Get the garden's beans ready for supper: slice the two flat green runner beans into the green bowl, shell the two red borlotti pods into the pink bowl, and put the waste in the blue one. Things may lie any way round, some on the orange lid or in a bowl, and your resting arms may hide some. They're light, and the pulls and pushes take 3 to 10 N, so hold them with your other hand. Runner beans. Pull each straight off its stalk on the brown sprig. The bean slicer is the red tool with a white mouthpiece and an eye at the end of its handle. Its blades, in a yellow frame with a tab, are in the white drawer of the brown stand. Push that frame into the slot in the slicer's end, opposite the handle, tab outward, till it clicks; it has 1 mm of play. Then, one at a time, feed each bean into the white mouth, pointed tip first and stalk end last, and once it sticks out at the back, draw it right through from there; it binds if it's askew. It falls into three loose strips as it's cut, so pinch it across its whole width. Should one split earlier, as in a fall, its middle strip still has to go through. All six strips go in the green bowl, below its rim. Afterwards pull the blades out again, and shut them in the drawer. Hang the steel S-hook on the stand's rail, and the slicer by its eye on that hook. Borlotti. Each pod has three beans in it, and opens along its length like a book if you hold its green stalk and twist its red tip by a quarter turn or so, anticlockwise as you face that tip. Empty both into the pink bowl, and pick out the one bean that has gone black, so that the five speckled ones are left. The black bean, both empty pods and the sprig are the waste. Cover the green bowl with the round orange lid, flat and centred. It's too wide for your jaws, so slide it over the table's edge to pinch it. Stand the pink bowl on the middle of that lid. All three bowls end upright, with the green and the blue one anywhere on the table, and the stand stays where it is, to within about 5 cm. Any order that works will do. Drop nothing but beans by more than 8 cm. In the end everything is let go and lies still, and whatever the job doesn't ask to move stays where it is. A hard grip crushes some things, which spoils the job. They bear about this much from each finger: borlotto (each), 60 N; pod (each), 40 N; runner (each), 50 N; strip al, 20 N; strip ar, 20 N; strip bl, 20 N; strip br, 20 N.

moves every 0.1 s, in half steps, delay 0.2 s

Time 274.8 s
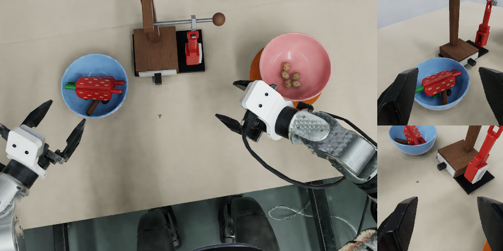C579 R515672293421543543548500588059e584652248 L454664289547521586587504452060e438664206

R497500494
R497500494
R497502494
R498502496
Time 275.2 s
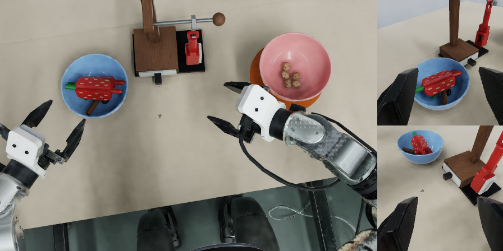C579 R514671293420541544547498588059e584654247 L454664289546521586587504452060e438664206

hold
hold
hold
hold
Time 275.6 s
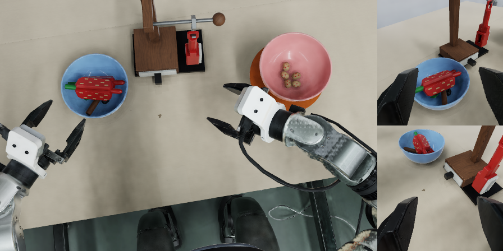C579 R514671293420541543547498588059e584654247 L454664289546521586587504452060e438664206

hold
hold
hold
hold
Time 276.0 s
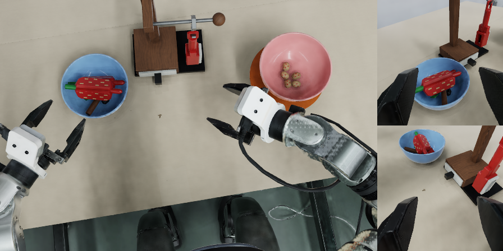C579 R514671293420541543546498589059e584654247 L454664289546521586587504452060e438664206

hold
hold
hold
hold
